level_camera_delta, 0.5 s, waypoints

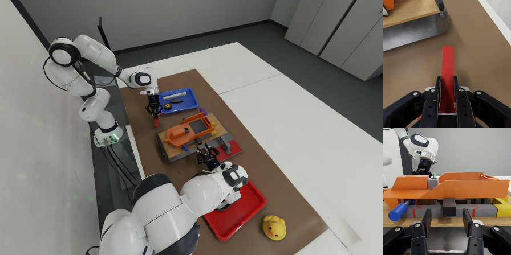R 63 830 493, -45 0 89, 89 1 45, 51. L -262 876 770, 9 76 -65, -99 3 -11, 20. Camera 951, 0 79 61, 100 0 0

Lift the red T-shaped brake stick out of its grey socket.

R500500500500500500499 L509529496495499503480
